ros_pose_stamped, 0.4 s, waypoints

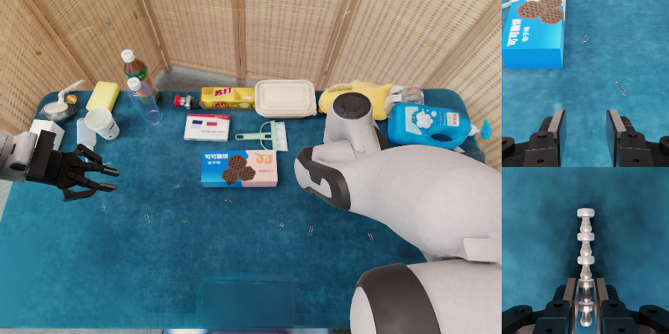R 609 -232 31, 6 -17 -98, -96 -27 -1, 11. L 462 343 170, 5 -76 -64, -100 -7 1, 28. Camera 249 -12 834, 38 3 -92, 8 -100 0
right_pose: {position: {x: 0.6087, y: -0.2315, z: 0.0306}, orientation: {x: 0.794, y: -0.602, z: 0.074, w: 0.050}}
right_gripper: {position: 0.0111}
left_pose: {position: {x: 0.4623, y: 0.3432, z: 0.1695}, orientation: {x: 0.665, y: -0.616, z: 0.308, w: 0.289}}
left_gripper: {position: 0.0277}

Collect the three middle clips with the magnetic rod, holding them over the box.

right_pose: {position: {x: 0.5414, y: -0.1963, z: 0.0872}, orientation: {x: 0.884, y: -0.462, z: 0.065, w: 0.038}}
right_gripper: {position: 0.0000}
left_pose: {position: {x: 0.4619, y: 0.3431, z: 0.1697}, orientation: {x: 0.664, y: -0.616, z: 0.308, w: 0.290}}
